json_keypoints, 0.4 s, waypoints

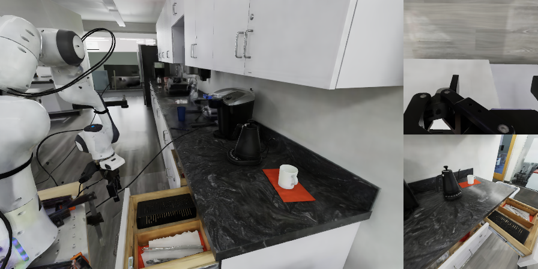R 260 274 124, 14 -5 -99, 28 96 -1, 87. Camera 188 -570 724, 50 79 -36, 85 -53 1
{"arm": {"points": [243.5, 280.3, 243.0, 245.2, 223.0, 124.9, 275.0, 325.4, 123.8]}}

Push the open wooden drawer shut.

{"arm": {"points": [313.6, 264.2, 234.3, 324.6, 204.8, 117.4, 354.8, 308.1, 117.3]}}
